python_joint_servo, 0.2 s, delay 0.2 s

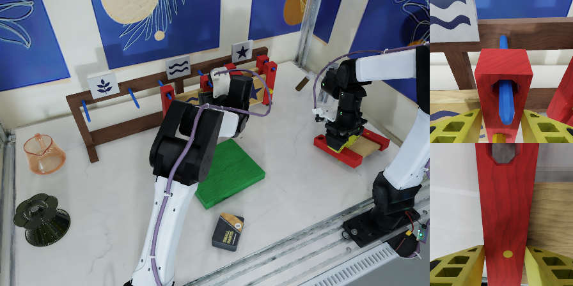R joints -8 92 58 -66 4 -16, 220 -349 50, -19 -3 -98, 16 -99 0, 33. L joints -46 131 93 17 -46 -12, 510 -45 142, 97 3 -25, 2 -100 -3, 33. Camera -200 257 693, 65 -29 -70, -41 -91 0
right.servo_j([-0.140, 1.611, 1.011, -1.143, 0.065, -0.288])
right.gripper.move(0.033)
left.servo_j([-0.797, 2.281, 1.626, 0.304, -0.796, -0.216])
left.gripper.move(0.033)

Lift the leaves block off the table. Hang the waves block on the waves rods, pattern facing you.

right.gripper.move(0.000)
left.servo_j([-0.797, 2.282, 1.628, 0.300, -0.796, -0.216])
left.gripper.move(0.051)
